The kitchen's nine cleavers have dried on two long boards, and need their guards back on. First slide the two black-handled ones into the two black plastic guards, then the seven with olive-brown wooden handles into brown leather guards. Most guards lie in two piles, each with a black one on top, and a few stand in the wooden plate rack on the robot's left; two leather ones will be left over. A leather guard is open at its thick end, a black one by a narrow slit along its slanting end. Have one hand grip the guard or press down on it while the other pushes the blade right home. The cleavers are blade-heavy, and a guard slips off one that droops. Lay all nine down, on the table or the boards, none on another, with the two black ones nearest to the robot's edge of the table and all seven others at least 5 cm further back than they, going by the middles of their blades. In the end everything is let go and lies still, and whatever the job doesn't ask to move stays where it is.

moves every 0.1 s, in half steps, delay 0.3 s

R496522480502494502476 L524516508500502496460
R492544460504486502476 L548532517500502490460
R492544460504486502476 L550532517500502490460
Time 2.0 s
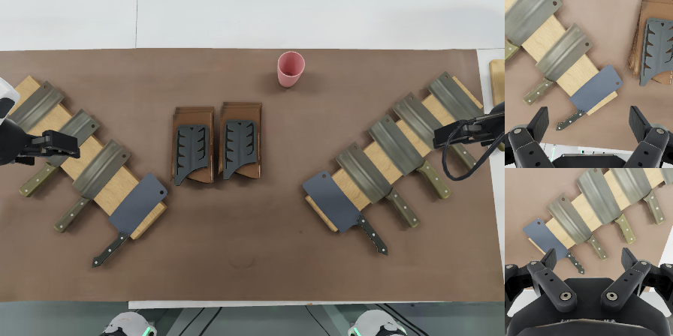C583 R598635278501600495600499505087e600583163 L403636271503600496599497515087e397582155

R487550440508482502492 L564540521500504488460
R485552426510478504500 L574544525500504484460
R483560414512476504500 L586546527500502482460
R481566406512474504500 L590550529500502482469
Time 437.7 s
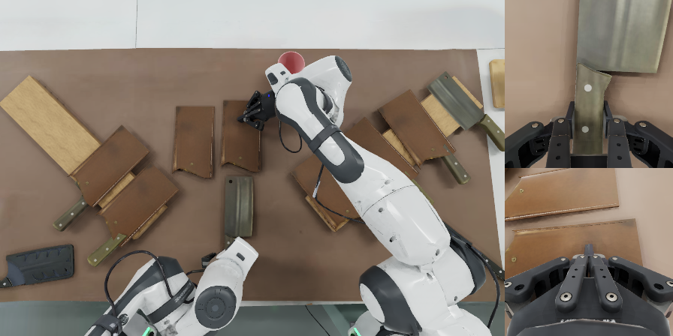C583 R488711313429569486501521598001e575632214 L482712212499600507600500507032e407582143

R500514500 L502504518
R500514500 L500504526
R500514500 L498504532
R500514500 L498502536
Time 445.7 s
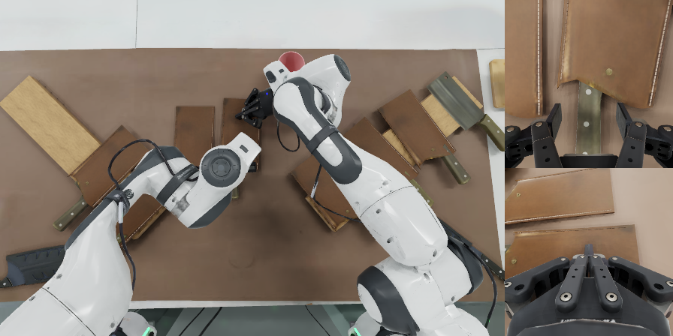C583 R486709315429569488502518598001e575633214 L482704274497599511600502506063e416594179

R564392493494504498500 L430462479492500494500
R570384489492506496540 L432478477492498494500
R572386481492508494540 L438486471492498494500
R572390473492508492540 L444490469492498494500
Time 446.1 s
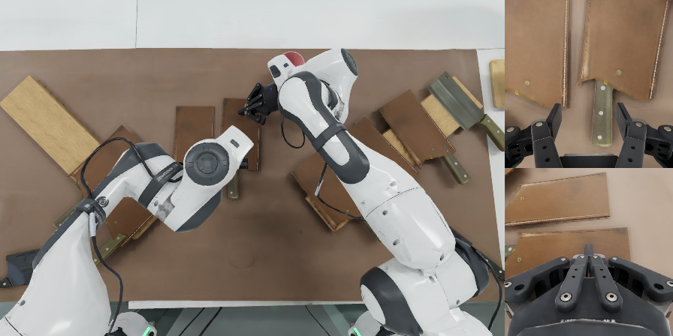C583 R491700318429569490502517599001e577629213 L473692277496599512600503505063e412590174

R558414469492506492540 L462494462492500494500
R572434465490508490536 L468494462492500494500
R590450465490510488523 L470494462492500492500
R608458465490512486511 L468492464494500492500
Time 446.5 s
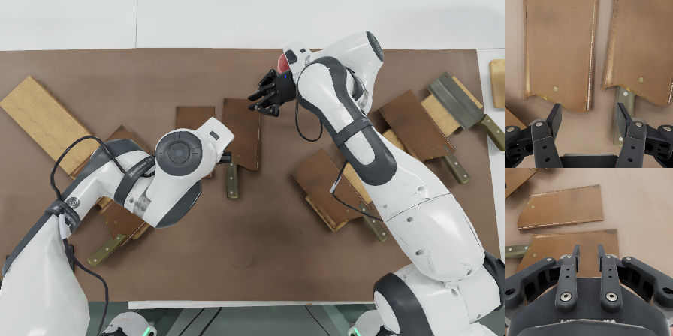C583 R498687319429570492505517598047e580622211 L465689279496599511600503506063e410589172

R592462463490510488500 L474496464494498492500
R596468459490510488500 L478498462494498492500
R599474457492512486500 L482498460494500492500
R609480457492514484500 L482500460494500494500
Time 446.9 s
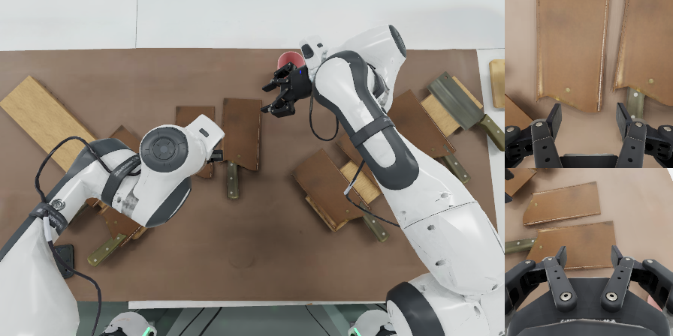C583 R508685319431572494510518598064e583617208 L461688279496599511600503506063e409588170

R590480459492512486500 L486500462494500494500
R592480461494512488500 L492502460492498492500
R596480461494512486500 L498504460492498492500
R608482463494514486500 L500506460492500492500
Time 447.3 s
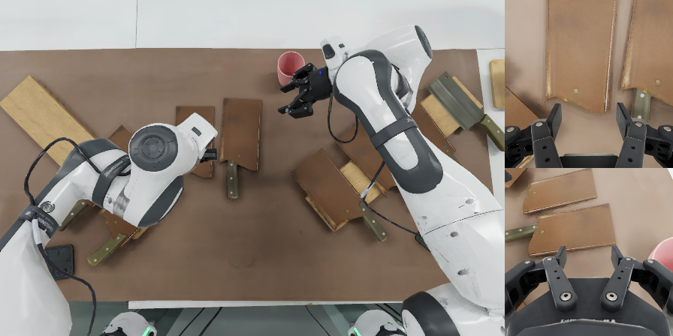C583 R521684318434575496516520597064e586611205 L458686280496599511600504506063e408587169

R590480463494512488500 L502506462494500492500
R592480463494512488500 L502506462494500492500
R594482461494514486500 L502506462494500492500
R600482461494514486500 L502506462494500492500
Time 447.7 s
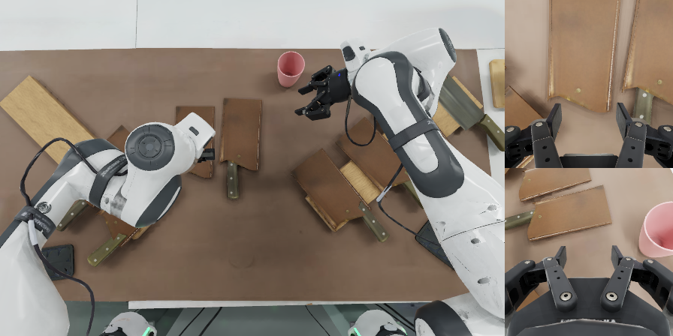C583 R532685317436577498521520596064e589607202 L458686279496599511600503506063e408587169

R584480463494512488500 L502506462494498492500
R578478463494512490500 L502506462494498492500
R568480463496510490500 L502506462494498492500
R562480463496510490500 L502506462494498492500
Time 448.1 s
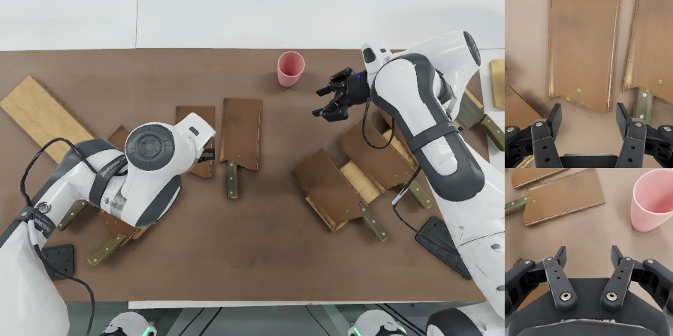C583 R544685317440580500527520594064e591604200 L458686279496599511600504505063e408587169

R556480463496510490500 L502506462494498492500
R548480465496508492500 L500506466496500494500
R542478465494508492500 L498504476
R538478468494508494500 L498504486
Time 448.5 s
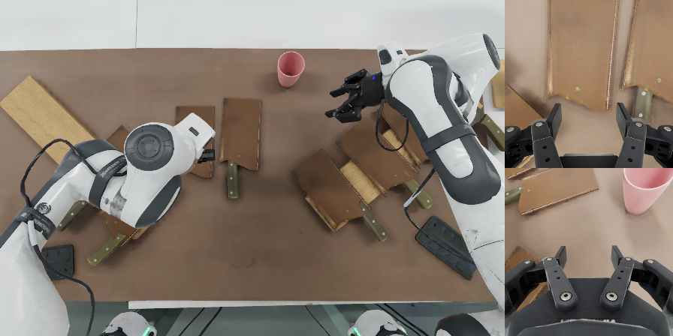C583 R552685316443582502531519593064e593602198 L458687277498600509600502506063e407587168

R536478468494508494500 L500504494
R536478466496506494500 L502506498
R536478466496506494500 L504506502
R530478466496506494500 L504506502
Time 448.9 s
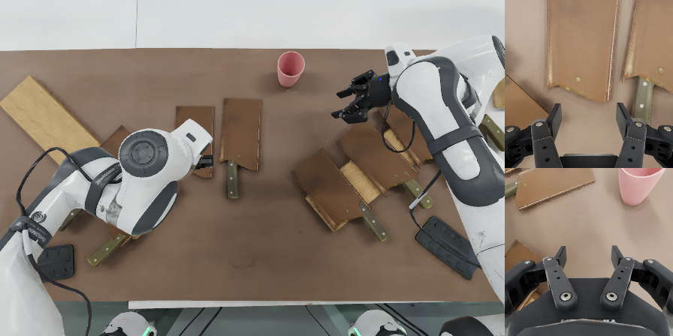C583 R556686316443582503532519593064e594601197 L457686274498600508600501506063e407586166

R526478468496506494500 L504506502
R520478468496504496500 L504506502
R518478470496504496500 L504506502
R516478470496504496500 L506506502
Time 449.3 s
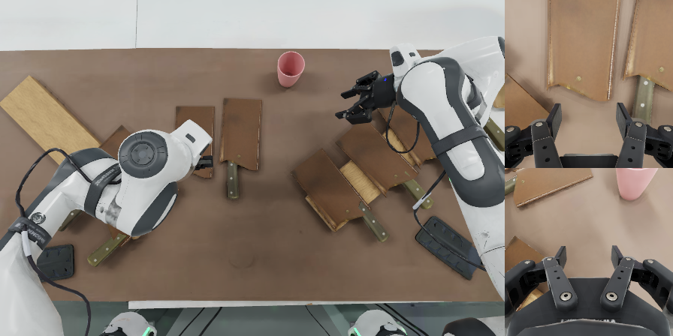C583 R558686315444583503534519592064e594601197 L457686274498600508600501506063e407586166

R516478470496504496500 L504504502
R516478470496504496500 L504504502
R516478470496504496500 L502502502
R516478470496504496500 L502502502
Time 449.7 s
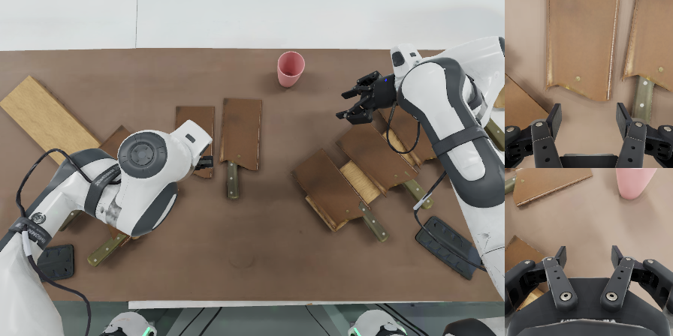C583 R558686315444583503534519592064e594601196 L457687274499600508600501506063e407586166

R514478472
R508480478 L502502502
R502486486 L502502502
R500494492
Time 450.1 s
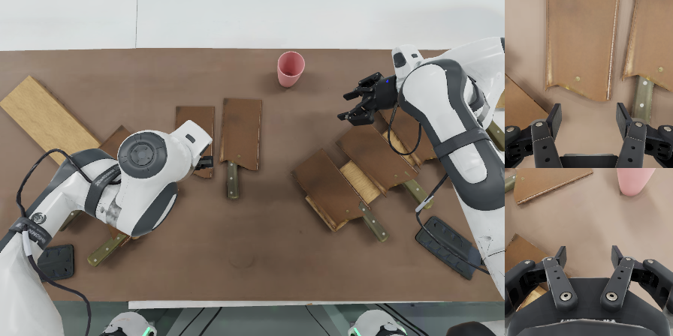C583 R560685313446584503535520592064e595599195 L457687274499600508600501506063e407586166

R498498496
hold
hold
hold
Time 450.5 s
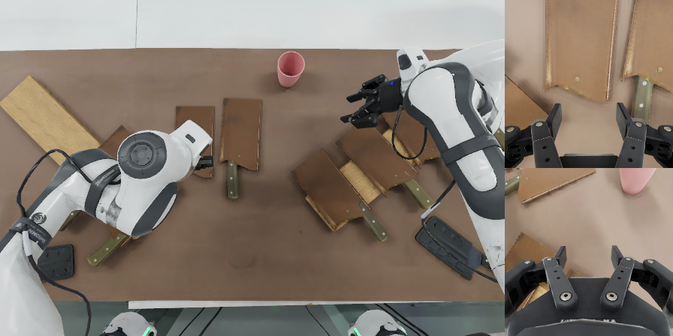C583 R560683312446584503536520591064e595598193 L458687274499600509600500506063e407586166

hold
hold
hold
hold
hold
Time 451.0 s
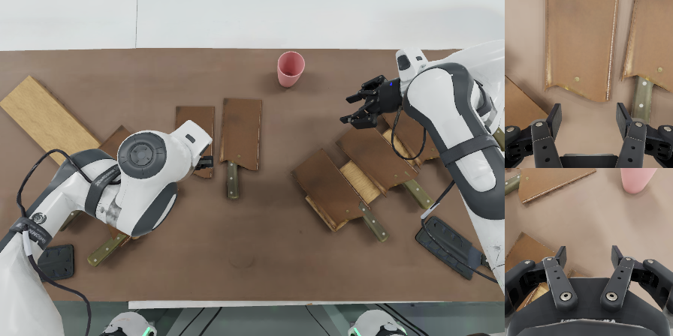C583 R560683311446584502536520591064e595598193 L458687274499600509600500506063e407586166

R530502500500504496500
R560504497498508494500
R586504495498512492500
R574502493498510494500
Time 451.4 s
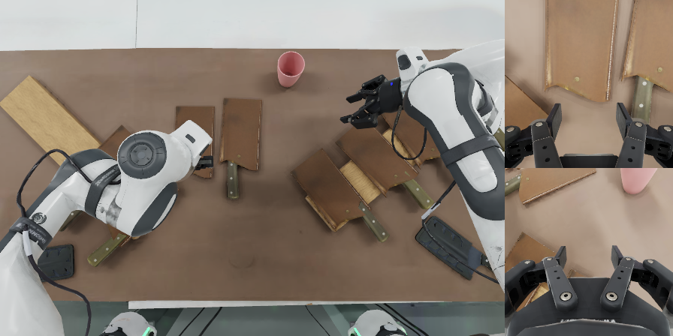C583 R562683311447585503536520591064e596597192 L458687274499600509600500506063e407586166

R576502489498510492500
R576504487498510492500
R586504487498510490500
R568504487498508492500
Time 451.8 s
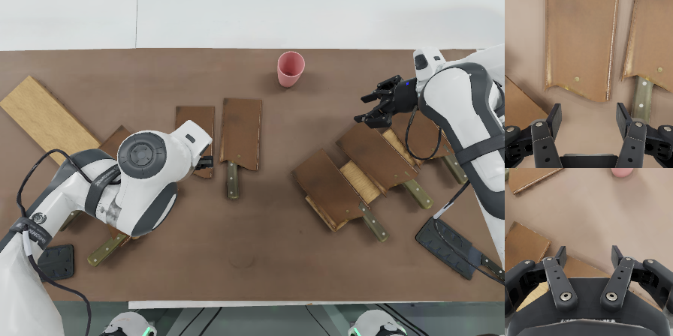C583 R573683312450586505542519589064e598597192 L458687274499600509600500506063e407586166

R572504489498510492500
R574504487498510492500
R586506487498512492500
R568504489498510494500
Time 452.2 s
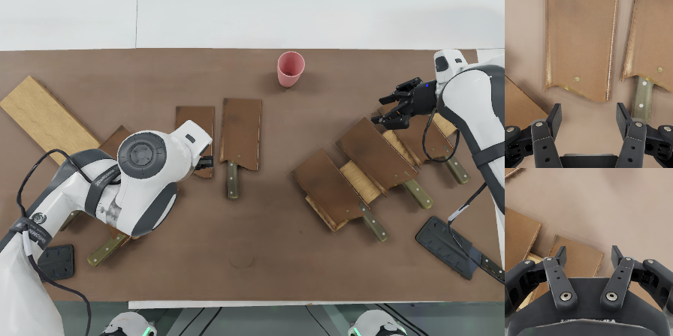C583 R586684311454589507548518586064e600595190 L458687274499600509600500506063e407586166

R572504491498510492500
R576504491498510492500
R584504489498510490500
R566502491498508492500
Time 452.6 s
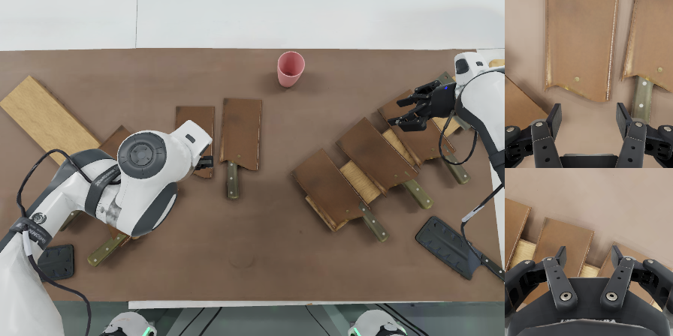C583 R598684310458591508553517583064e602595190 L458687274499600509600500506063e407586166

R570502491498510492500
R574502491498510492500
R586504491498512490500
R568502493498508492500
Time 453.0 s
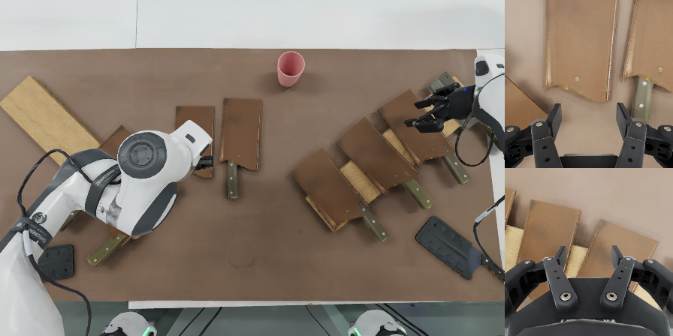C583 R610685309463592509558515580064e604595189 L458687274499600509600500506063e407586166

R570504493498508492500
R574504495498510492500
R586504497498512490500
R568504499498508492500
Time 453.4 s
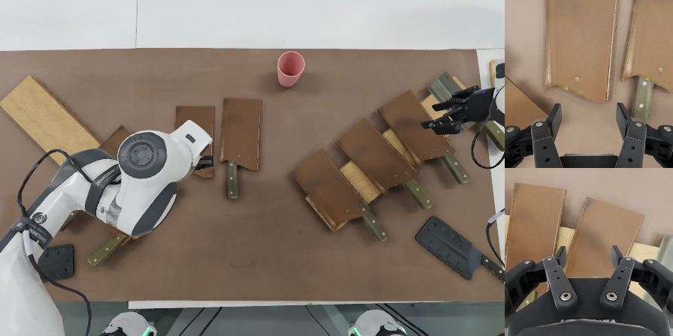C583 R620685307467594510562514577064e606595189 L458687274499600509600500506063e407586166

R572506503498508492500
R578508505498508490500
R590508507498510488500
R574508511498508490500
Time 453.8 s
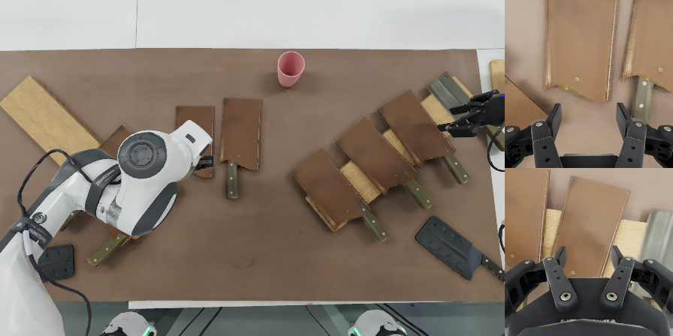C583 R633685305471595511567512573064e608595189 L458687274499600509600500506063e407586166

R578510515498510490500
R582514517498510488500
R594516515498510486500
R578514517498508488500
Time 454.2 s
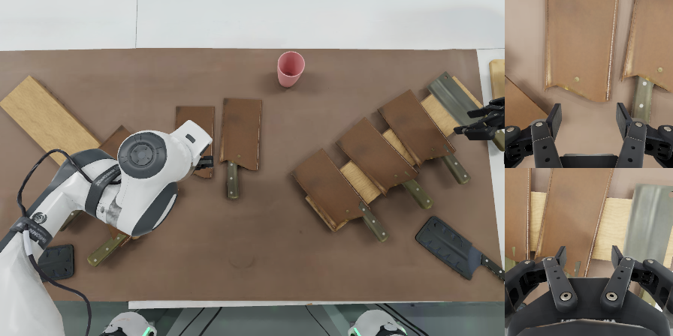C583 R643685303475596512571510570064e610595189 L458687274499600509600500506063e407586166

R580514517498508488500
R586512519498508488500
R594512517496510486500
R602514517496512486500
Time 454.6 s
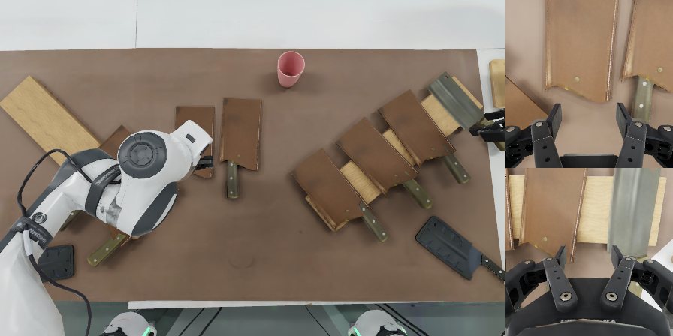C583 R654685302479597513575508566064e612596191 L458687274499600509600500506063e407586166

R604514515496512486500
R588514517496508488500
R580518517496506488500
R568522517496506490500
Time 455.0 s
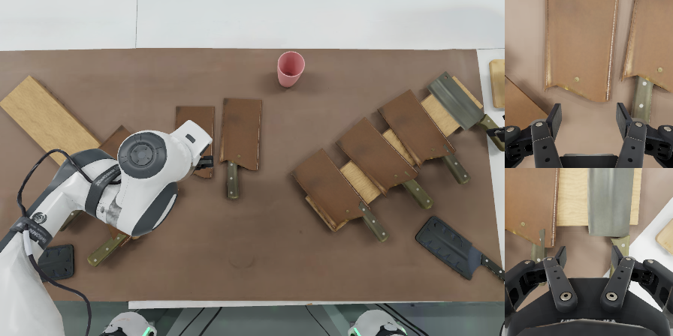C583 R670686302485598513580504560064e615599193 L458687275499600509600500506063e407586166

R560522517496504490500
R544530519496502492500
R528534522496502492500
R518536522496500494500
